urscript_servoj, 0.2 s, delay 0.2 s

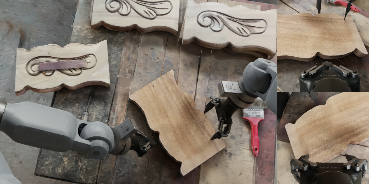R joints 32 48 -104 86 43 -6 -61, 379 -201 21, -33 30 -89, 93 27 -25, 102. L joints -4 -43 86 -125 -92 20 -29, 289 -34 15, 21 -56 -80, -80 -57 19, 0. Camera 88 -11 1183, 30 5 -95, 17 -98 0
servoj([0.5541, 0.8367, -1.8209, 1.5063, 0.7516, -0.0998, -1.0641]) # right
rq_move(0) # right
servoj([-0.0707, -0.7467, 1.4993, -2.1829, -1.6125, 0.3541, -0.5009]) # left
rq_move(255) # left

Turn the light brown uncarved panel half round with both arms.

servoj([0.5511, 0.8459, -1.8195, 1.5101, 0.7605, -0.1041, -1.0745]) # right
rq_move(2) # right
servoj([-0.0732, -0.7648, 1.4894, -2.1682, -1.6244, 0.3562, -0.5040]) # left
